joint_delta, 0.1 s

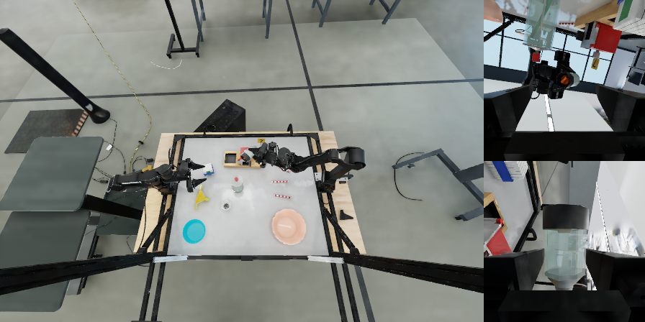R joints -13 88 36 47 11 90, 135 -27 212, 41 90 -10, 2 10 99, 48. L joints 5 5 5 -12 -7 -14, 38 225 167, 19 -96 -19, 95 23 -22, 80. Camera -295 0 1026, 42 2 -91, 0 -100 -3

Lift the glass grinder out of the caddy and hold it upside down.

R507534493568484636458
